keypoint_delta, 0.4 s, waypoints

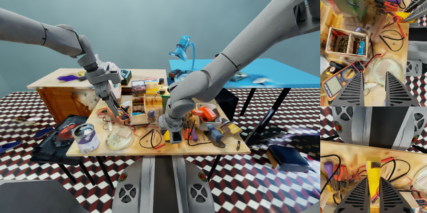R 39 507 468, -7 90 43, -99 -1 -16, 31. L -235 432 569, 25 97 4, 17 0 -98, 62. Base. Camera 596, 0 58 81, 100 -1 0

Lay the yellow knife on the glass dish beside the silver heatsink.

R429500500437500496473500465 L500500500500500495499500504 B500500500
